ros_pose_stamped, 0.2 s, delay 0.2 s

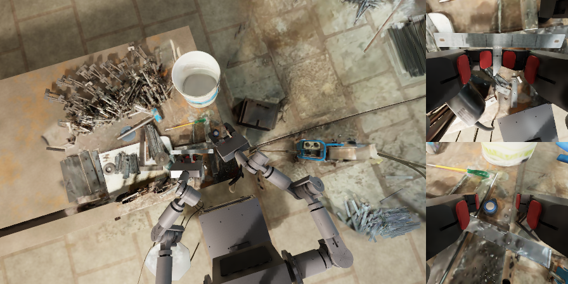R 763 -93 38, 63 16 -76, 25 -97 0, 106. L 650 137 53, 33 -12 -94, -32 -95 0, 2. Camera 576 4 1420, 9 -3 -100, -30 -96 0
right_pose: {position: {x: 0.7635, y: -0.0925, z: 0.0383}, orientation: {x: -0.931, y: -0.116, z: -0.345, w: 0.045}}
right_gripper: {position: 0.1060}
left_pose: {position: {x: 0.6495, y: 0.1371, z: 0.0528}, orientation: {x: 0.971, y: -0.159, z: 0.176, w: 0.031}}
left_gripper: {position: 0.0024}

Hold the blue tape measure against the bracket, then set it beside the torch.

right_pose: {position: {x: 0.7642, y: -0.0940, z: 0.0341}, orientation: {x: -0.930, y: -0.116, z: -0.345, w: 0.044}}
left_pose: {position: {x: 0.6483, y: 0.1330, z: 0.0535}, orientation: {x: 0.970, y: -0.162, z: 0.177, w: 0.033}}
left_gripper: {position: 0.0000}
